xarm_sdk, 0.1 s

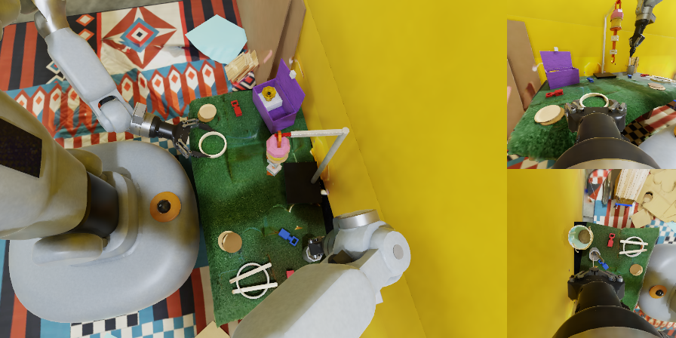R 593 -202 129, 1 17 -99, -100 -6 -3, 1. L 369 166 9, 89 -34 -31, -36 -93 0, 88. Camera 422 -247 848, 7 34 -94, 98 -19 0
right.set_servo_cartesian([593.3, -201.8, 129.4, -178.5, 9.8, -86.0])
right.set_gripper_position(6)
left.set_servo_cartesian([368.7, 165.6, 8.9, -180.0, -72.0, -21.2])
left.set_gripper_position(735)

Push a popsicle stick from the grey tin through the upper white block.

right.set_servo_cartesian([593.4, -201.5, 134.4, -178.6, 9.7, -86.1])
right.set_gripper_position(0)
left.set_servo_cartesian([368.7, 165.7, 14.9, -179.8, -71.9, -21.5])
left.set_gripper_position(661)
